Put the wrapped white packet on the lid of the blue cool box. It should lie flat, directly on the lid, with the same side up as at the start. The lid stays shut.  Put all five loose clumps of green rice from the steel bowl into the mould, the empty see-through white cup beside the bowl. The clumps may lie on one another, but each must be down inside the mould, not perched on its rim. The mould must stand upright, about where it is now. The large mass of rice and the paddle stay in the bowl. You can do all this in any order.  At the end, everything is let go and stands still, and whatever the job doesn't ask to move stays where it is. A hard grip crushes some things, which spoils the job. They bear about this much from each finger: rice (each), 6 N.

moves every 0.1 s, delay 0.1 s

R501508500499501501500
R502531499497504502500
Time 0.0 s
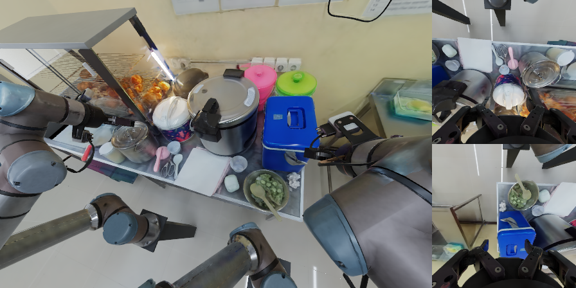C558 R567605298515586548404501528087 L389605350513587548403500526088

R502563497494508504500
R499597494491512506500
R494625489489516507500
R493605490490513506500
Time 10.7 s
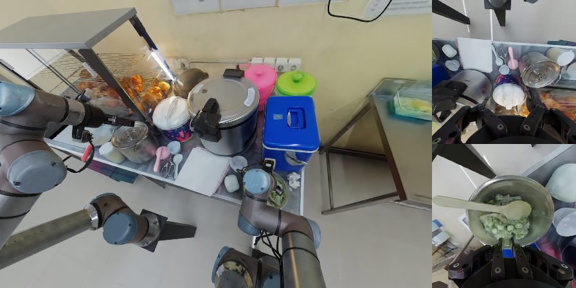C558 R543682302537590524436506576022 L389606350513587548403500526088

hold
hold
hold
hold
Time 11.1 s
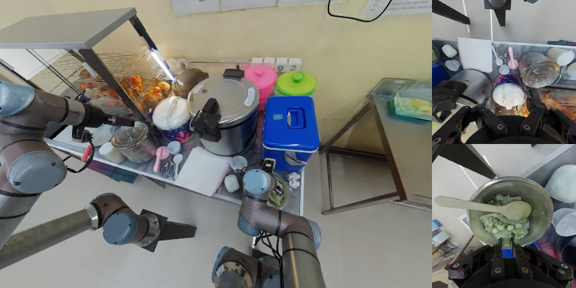C558 R543682302537590524435506576022 L389606350513587548403500526088

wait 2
R498501502499498500500
R492501509498492501500
R483502518496483502500
R472502529495473503500
R461502539494463504500
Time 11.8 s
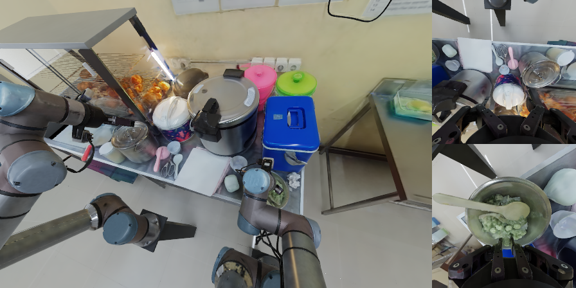C558 R541682304533591525429507570022 L389606350513587548403500526088

R451502547493454504500
R443501551494448504500
R437501553495444504500
R433500551497443503500
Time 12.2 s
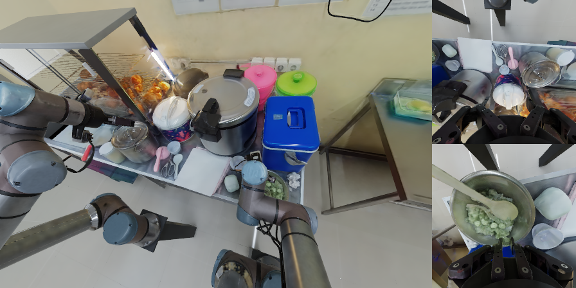C558 R529682316519593531408507538022 L389606350513587548403500526088

R434500548498445503500
R438499542499450503500
R447499534500457502500
R459499525501468502500
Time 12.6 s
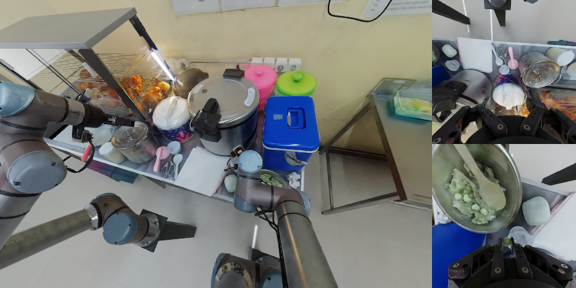C558 R514682327502594534400505494022 L389606350513587548403500526088

R473500516501479501500
R484500509501488501500
R492500505500494500500
R496500503500497500500
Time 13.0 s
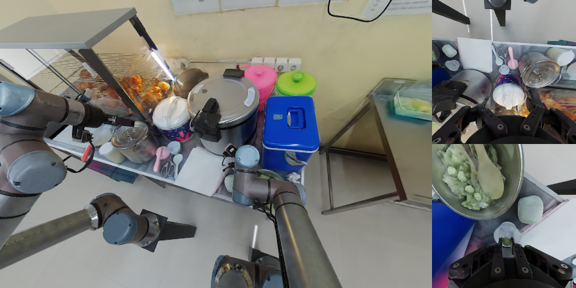C558 R507682330495594534403504477022 L389606350513587548403500526088

R498500502
hold
hold
hold
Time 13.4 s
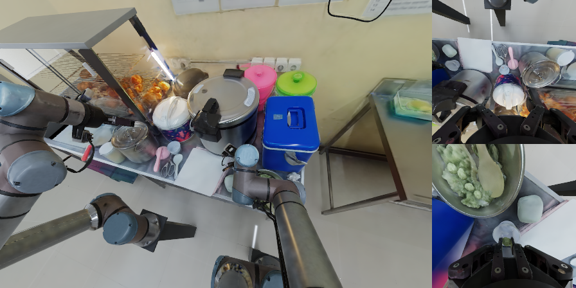C558 R507682331495594534403504475022 L389606350513587548403500526088

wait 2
R500506502
R500511504
R500516506499500501500
R500519507
R499521507
R499522507498500501500
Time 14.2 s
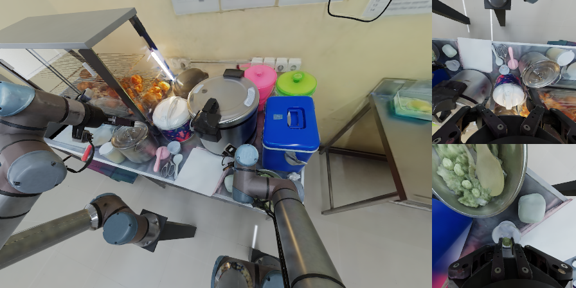C558 R507686332494594533403503475022 L389606350513587548403500526088

R499522508
R499522508
R499522508499500501500
R499522508
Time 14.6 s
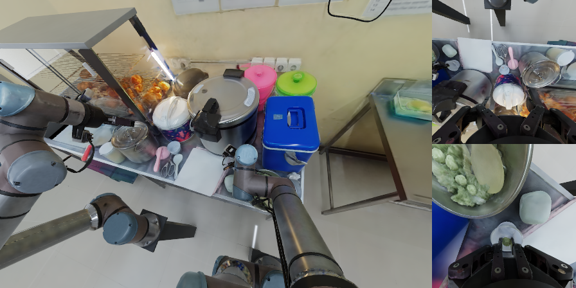C558 R506691334494595532403502475022 L389606350513587548403500526088

R499522508499500501500
R498522508498500501500
R498522508
R498522508
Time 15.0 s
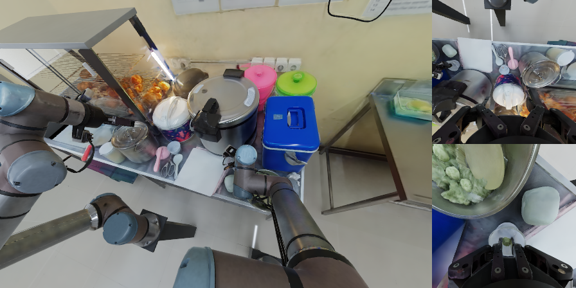C558 R506697336493595531403501475022 L389606350513587548403500526088

R498520507
R499518506
R499514505
R499511504
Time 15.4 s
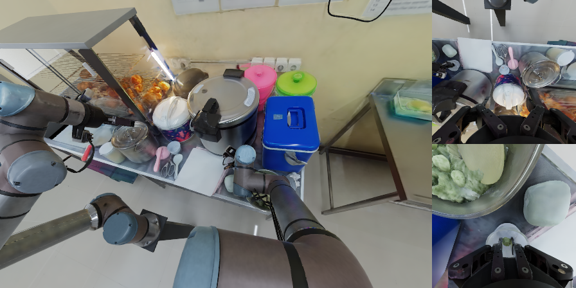C558 R506701337493595530403500475022 L389606350513587548403500526088

R500508503500501501506
R500505502500501501506
R500503501500500501506
R501501500500500500506
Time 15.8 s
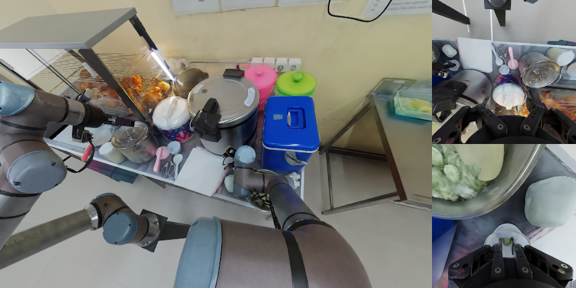C558 R505703338492595530403500475026 L389606350513587548403500526088

hold
hold
R501498499
R501496498
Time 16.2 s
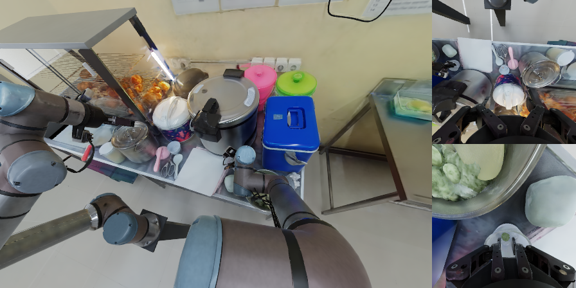C558 R505703338492595530403500475027 L389606350513587548403500526088

R501490497
R501485495
R501482494500500500506
R501480493501500500506
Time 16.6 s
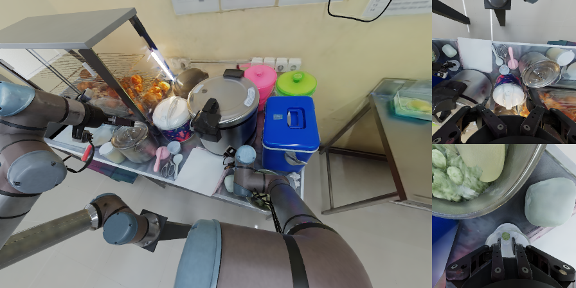C558 R506701338492595530403500475027 L389606350513587548403500526088

R501479492501500500506
R501479492501500499506
R500479492
R500479491501500499500
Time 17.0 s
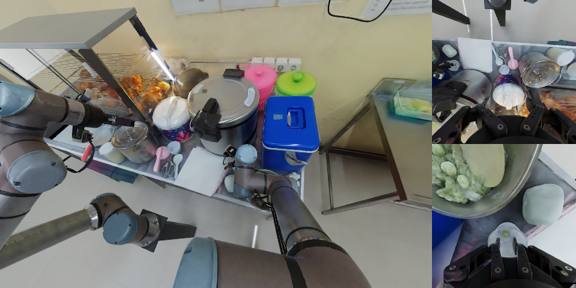C558 R506696336493595531403501475033 L389606350513587548403500526088

R500479491
R500479491502500499500
R500479491
R501479491
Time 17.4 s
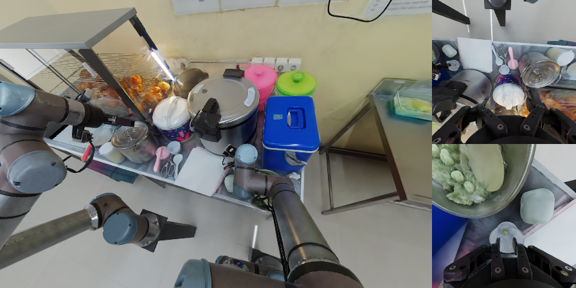C558 R506691334493595532403502475033 L389605350513587548403500526088

R501479491
R501479490502500499500
R500479490
R500479490
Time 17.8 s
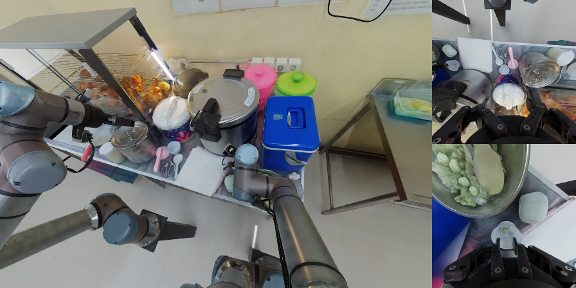C558 R507686332494594533403503475033 L389605350513587548403500526088

R500484492
R500489494
R500494496
R500497497
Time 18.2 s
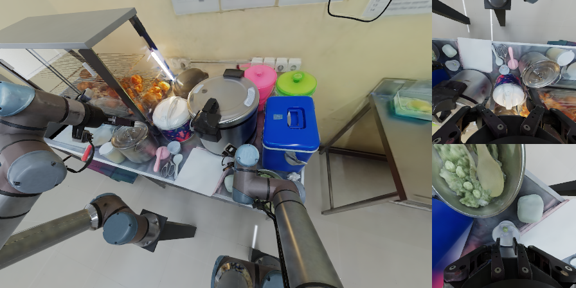C558 R507682331494594534403503475033 L389605350513587548403500526088

hold
hold
hold
hold
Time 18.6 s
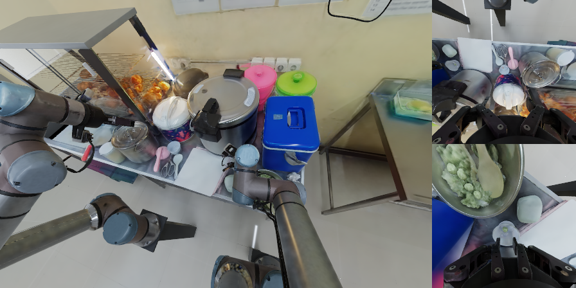C558 R507682330494594534403503475033 L389605350513587548403500526088

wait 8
R501500500
R504500499500498498500
R509500497499495496500
R515500495498491494500
R521501491497488492500
R527500488496484490500
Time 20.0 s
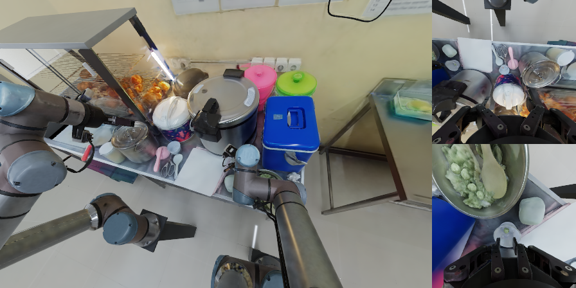C558 R508682330496594533404506472033 L389605350513587548403500526088

R533500486495481489500
R537501482494478487500
R541501479493475486500
R543501476492472486500
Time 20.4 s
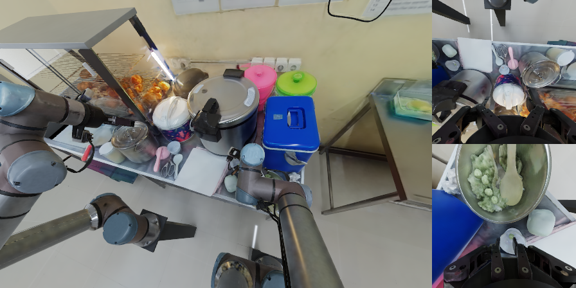C558 R517682326500596529412514455033 L389605350513587548403500526088

R545501473490470486500
R546501470489468486500
R546500468488467487500
R545500466487466488500
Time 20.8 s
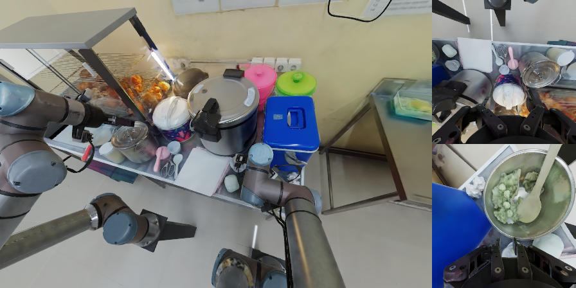C558 R528683320506597522428519433033 L389605350513587548403500526088

R544499464487466489500
R542499463486466490500
R539499463486467491500
R536499463486468493500
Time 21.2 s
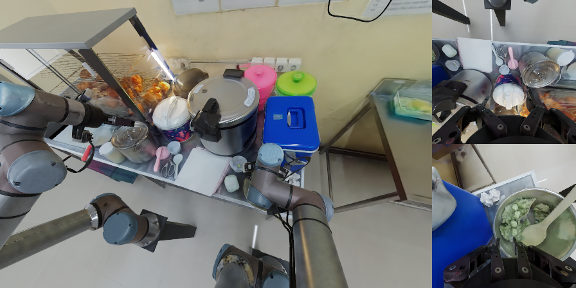C558 R538683312510599513452516414033 L389605350513587548403500526088

R533499464486470494500
R530498466487471496500
R527498468488474497500
R523498471489477498500
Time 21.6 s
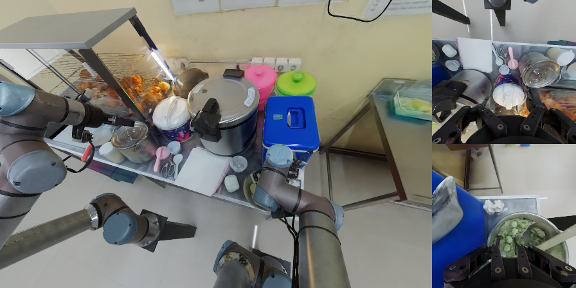C558 R545682304512599506473509404033 L389605350513587548403500526088

R519498475491480498500
R514499480492484499500
R510499485494488499500
R506499490496493499500
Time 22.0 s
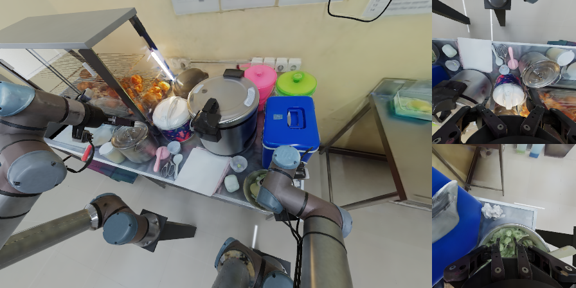C558 R551682298514599499491500400033 L389605350513587548403500526088

R504500494498496500500
R502500497
R501500498
hold
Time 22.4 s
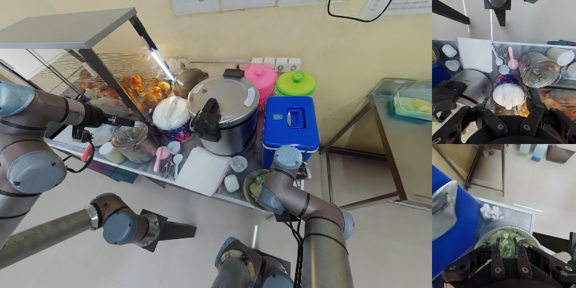C558 R552682297514599498495499400033 L389606350513587548403500526088

hold
R500505499
R501511499
R502516500
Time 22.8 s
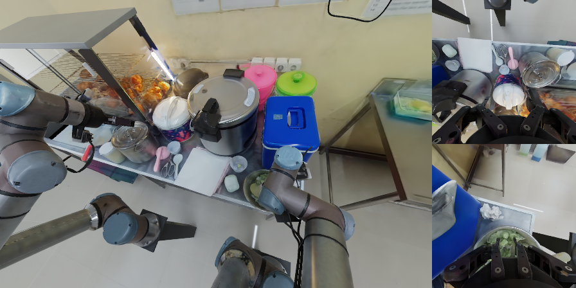C558 R552682296514599498495499400033 L389605350513587548403500526088

R503520500499500500500
R503522500
R503523500498500501500
R503523500
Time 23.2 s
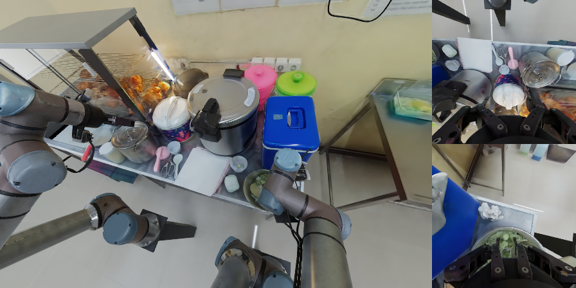C558 R552687296514599497495498400033 L389605350513587548403500526088

R503523500
R503523500
R503523500
R503521499
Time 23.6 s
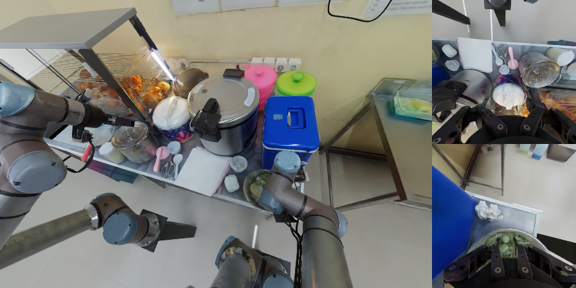C558 R553692296513599496495497400033 L389605350513587548403500526088

R503519499
R502515499
R502512500
R501508500
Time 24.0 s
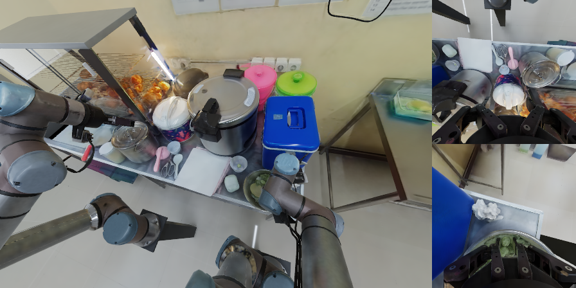C558 R554697296513599496495497400033 L389606350513587548403500526088

R501506500
R500504500
R500503500
R500502501499500500488
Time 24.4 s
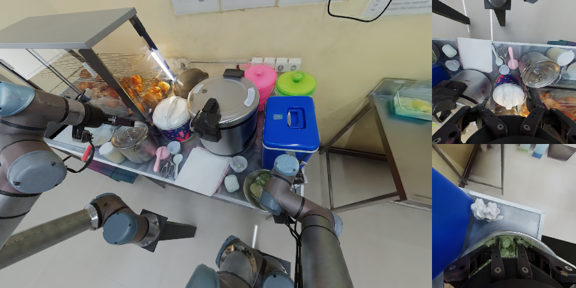C558 R554698296513599496495497400033 L389606350513587548403500526088

R500501501499500500488
R500501501499500500488
hold
hold
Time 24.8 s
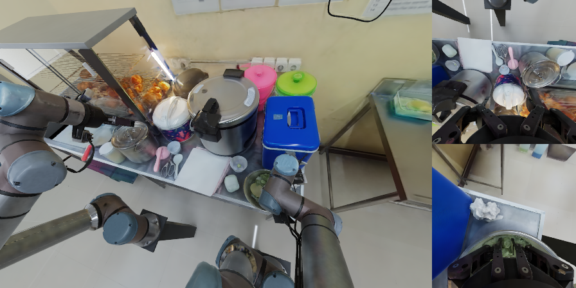C558 R554698296513599495495496400021 L389606350513587548403500526088

hold
R500497500
R500494500
R499490500
R499485500
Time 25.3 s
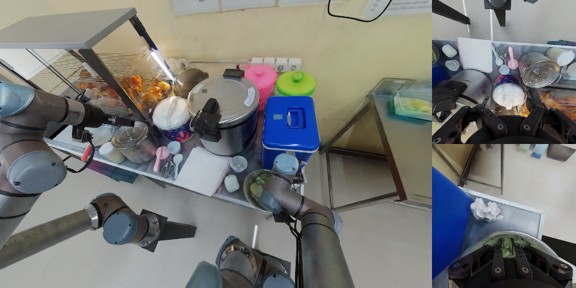C558 R554698296513599495495496400021 L389606350513587548403500526088

R498482500
R498480500
R497479501501500500500
R497478501
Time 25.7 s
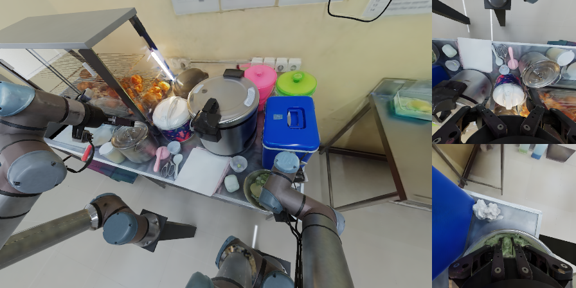C558 R553694296513599495495496400021 L389606350513587548403500526088

R497478501502500499500
R497478501
R497478500
R497479500
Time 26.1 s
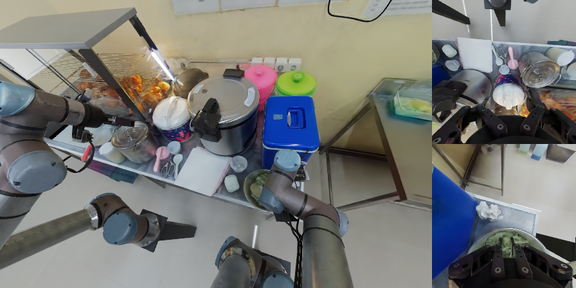C558 R552688296513599496495497400021 L389606350513587548403500526088

R497479500502500499500
R497479500
R498483500
R499488500
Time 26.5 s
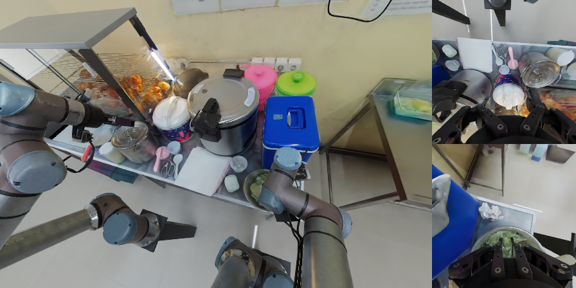C558 R552684296514599497495498400021 L389606350513587548403500526088

R499493500
R500496500
R500498500
hold
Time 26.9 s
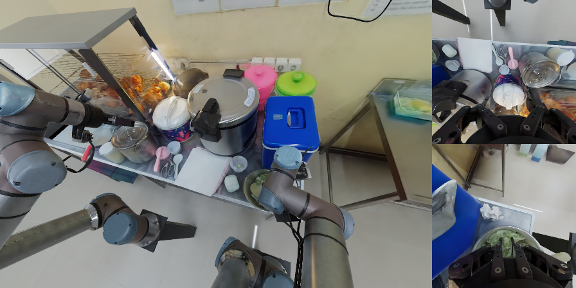C558 R552682296514599498495498400021 L389606350513587548403500526088

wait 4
R499501501500501500500
R496501504502504501500
R491502510504507501500
R485502517506512502500
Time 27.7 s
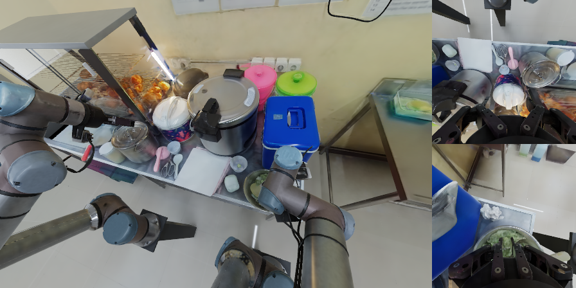C558 R551682297514599499493500400021 L389606350513587548403500526088

R478502525509517503500
R472502531511521505500
R466501537513525507500
R460501540514529508500
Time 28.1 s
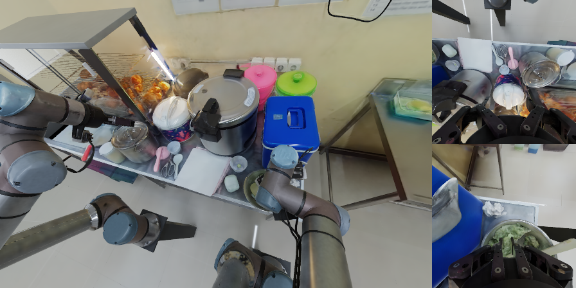C558 R546682303511599505479507403021 L389606350513587548403500526088

R454501543515531510500
R450500544514533512500
R446499543514533514500
R444498542513533516500
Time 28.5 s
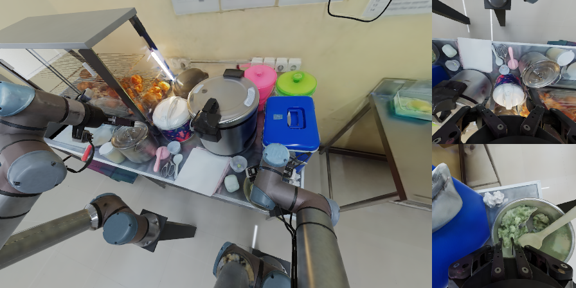C558 R535682313505599515453515413021 L389606350513587548403500526088

R443498539512532517500
R444497536510531517500
R446497531508529517500
R450497527507526516500
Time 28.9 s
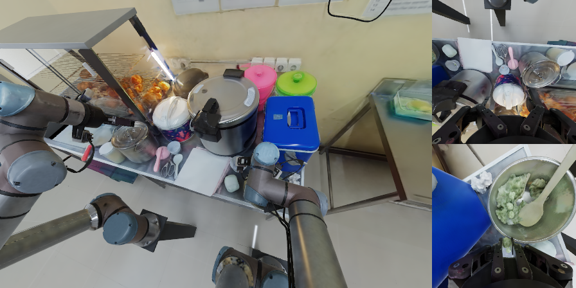C558 R522682322497597524430515430021 L389606350513587548403500526088

R456497522505522514500
R463497517504518512500
R473498512503513509500
R482499508502508506500
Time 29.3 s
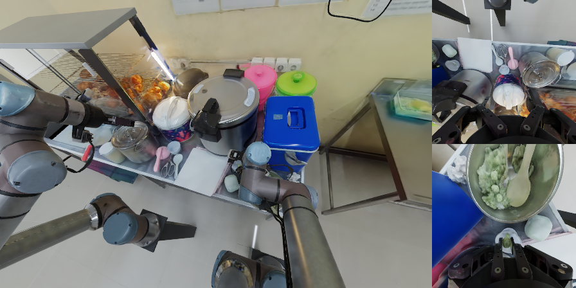C558 R512681327491595529417509445021 L389606350513587548403500526088

R489500505501504504500
R494500503
R497500501
R498500501
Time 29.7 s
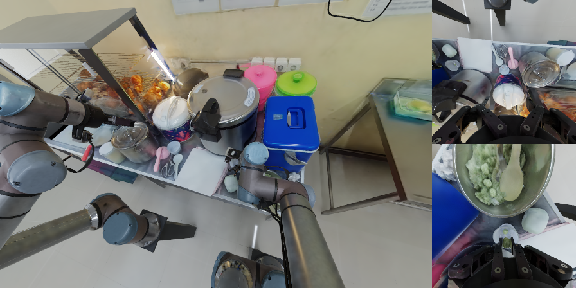C558 R509681328489595531415507448021 L389606350513587548403500526088

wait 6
R500506502499500500500
R500511504
R499516506498500501500
R499519507
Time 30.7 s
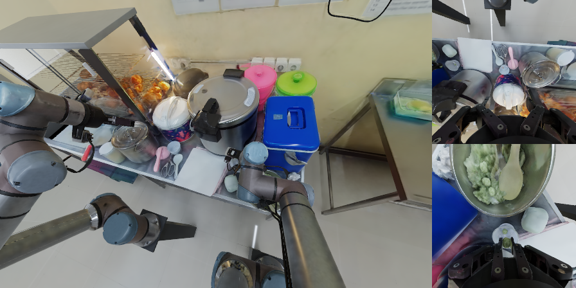C558 R509682329488595530415506448021 L389606350513587548403500526088

R499520508497500502500
R498521508497500502500
R498522508497500502500
R498522508497500502500
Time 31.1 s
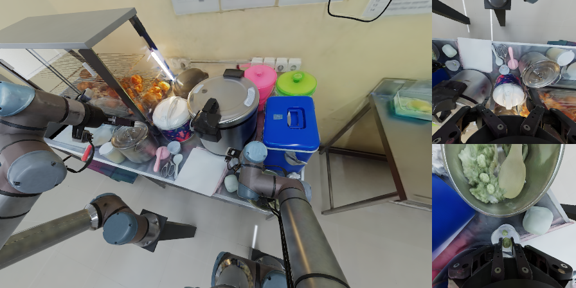C558 R508687331487595527415503448021 L389606350513587548403500526088

R498522508497500502500
R498522507497500502500
R497522507497500502500
R497522507
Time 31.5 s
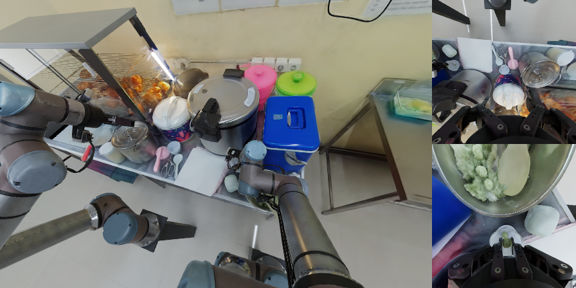C558 R508693333485596525415501448021 L389606350513587548403500526088

R497523507
R497523506498500501500
R497521506
R497518505
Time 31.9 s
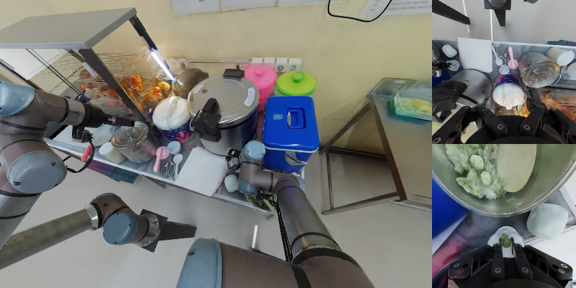C558 R507698334484596523415499448021 L389606350513587548403500526088

R498514504
R498511503
R499508502500500500506
R499505502500500500506
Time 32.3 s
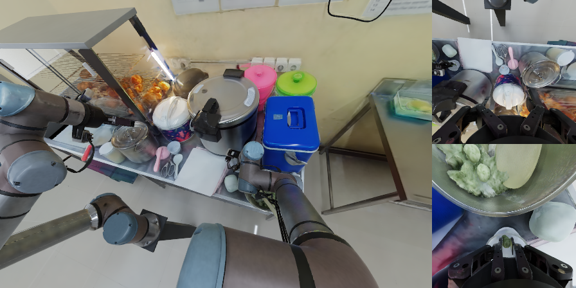C558 R507702335484596522415498448021 L389606350513587548403500526088

R500503501500500500506
R500502501500500500506
R500500500
hold
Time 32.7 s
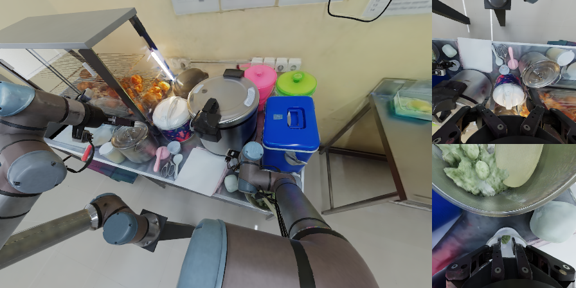C558 R506702335484596522415498447027 L389606350513587548403500526088

R501497500
R501495499
R502490498
R503485497
R503482496501500500505
